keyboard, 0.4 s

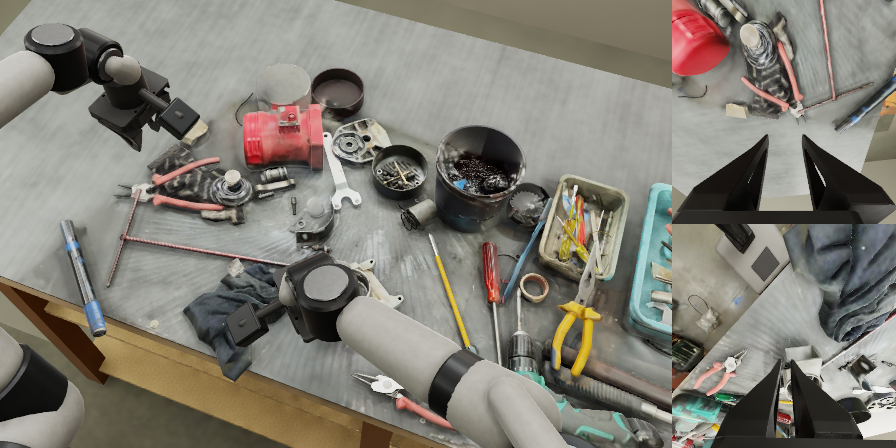R -30 870 366, 3 100 4, -43 -2 90, 11. L -290 811 642, 0 100 -1, -51 -1 -86, 41. Camera 947, 0 86 51, 100 0 0

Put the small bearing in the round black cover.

R> d17 r12 w40 i3 q1 l3 x11
